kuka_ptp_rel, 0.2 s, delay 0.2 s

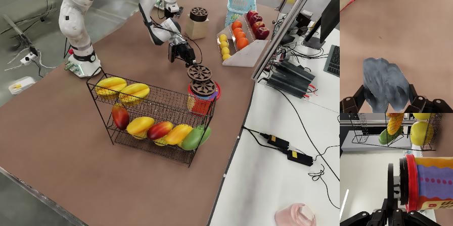R joints 42 35 -3 -114 -98 97 -119, 642 -346 200, 78 -63 0, 0 0 -100, 10. L joints -31 16 -29 -141 17 154 -84, 232 110 58, -1 -1 -100, 19 -98 1, 74. Camera 855 -1143 871, -23 54 -81, 88 47 6

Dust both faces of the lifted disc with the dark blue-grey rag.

R: PTP_REL {A1 1.80, A2 -1.57, A3 1.32, A4 -3.07, A5 -0.31, A6 -0.91, A7 1.36}
R: GRIP(0.1)
L: PTP_REL {A1 0.25, A2 -3.26, A3 -0.81, A4 0.50, A5 -3.55, A6 -3.19, A7 3.10}
L: GRIP(34.9)
